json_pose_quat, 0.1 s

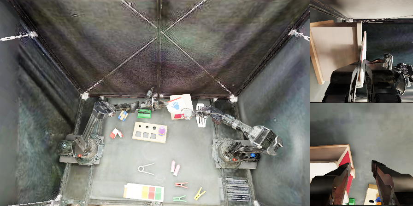R 202 -261 134, 12 13 -98, -99 -1 -12, 38. L 316 -63 110, 9 -100 -1, 0 -1 100, 4. Camera -231 -4 1239, 44 2 -90, 3 -100 -1
{"right": {"position": [0.202, -0.261, 0.134], "rotation": [0.087, -0.711, 0.698, 0.001], "gripper": 0.038}, "left": {"position": [0.316, -0.063, 0.110], "rotation": [0.703, 0.709, 0.031, 0.035], "gripper": 0.004}}

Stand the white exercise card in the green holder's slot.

{"left": {"position": [0.316, -0.063, 0.119], "rotation": [0.701, 0.712, 0.030, 0.035], "gripper": 0.000}}
